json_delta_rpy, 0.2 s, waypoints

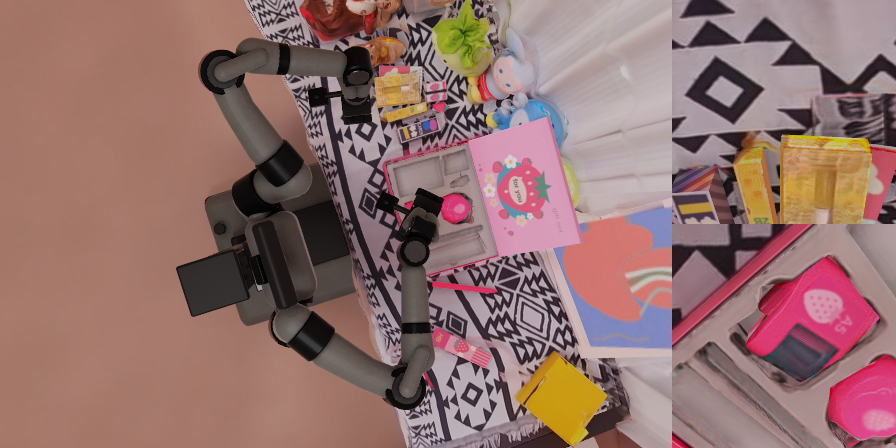R 377 -14 204, 0 -1 -100, 68 73 -1, 88. L 319 311 203, 0 0 -100, 19 98 0, 88. Base. Camera 184 76 2000, 0 -2 -100, 95 -30 1

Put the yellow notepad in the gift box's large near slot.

{"right": {"position": {"x": -0.1, "y": -0.3, "z": 0.0}, "rotation": {"roll": -0.1, "pitch": 0.0, "yaw": -0.1}, "grip": 0.99}, "left": {"position": {"x": 0.2, "y": 0.0, "z": 0.1}}, "base": {"forward": 9.7, "left": -1.6, "turn_left": 0.2}}
